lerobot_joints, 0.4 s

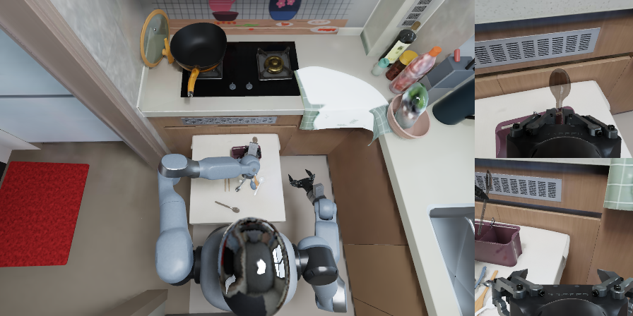R joints -88 70 47 107 11 -23 -27, 424 -330 201, 80 22 -56, 26 -96 0, 103. L joints -13 -77 78 -85 -116 1 -57, 578 -88 229, 65 -16 -75, -23 -97 1, 11. Camera 64 31 1416, 35 -2 -94, -3 -100 1
{"right_j1.pos": -88.2, "right_j2.pos": 69.7, "right_j3.pos": 47.3, "right_j4.pos": 106.7, "right_j5.pos": 11.4, "right_j6.pos": -22.9, "right_j7.pos": -26.9, "right_grip.pos": 100, "left_j1.pos": -13.5, "left_j2.pos": -77.2, "left_j3.pos": 78.4, "left_j4.pos": -85.4, "left_j5.pos": -116.5, "left_j6.pos": 0.6, "left_j7.pos": -57.3, "left_grip.pos": 11}

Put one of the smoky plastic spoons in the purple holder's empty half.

{"right_j1.pos": -88.2, "right_j2.pos": 69.7, "right_j3.pos": 47.3, "right_j4.pos": 106.7, "right_j5.pos": 11.4, "right_j6.pos": -22.9, "right_j7.pos": -26.9, "right_grip.pos": 100, "left_j1.pos": -6.7, "left_j2.pos": -81.6, "left_j3.pos": 78.7, "left_j4.pos": -77.2, "left_j5.pos": -104.4, "left_j6.pos": -6.4, "left_j7.pos": -56.2, "left_grip.pos": 0}
